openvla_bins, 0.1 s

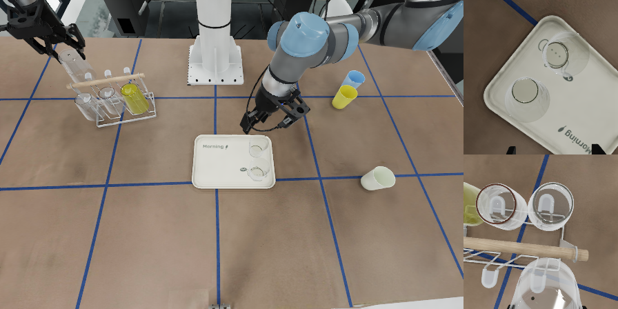R -533 -320 646, -5 42 91, -94 28 -18, 66. L 72 -93 625, -22 43 88, -74 52 -44, 76. Camera 704, 5 -41 -91

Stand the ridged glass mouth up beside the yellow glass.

135 129 118 127 143 125 76 120 122 119 124 120 137 103
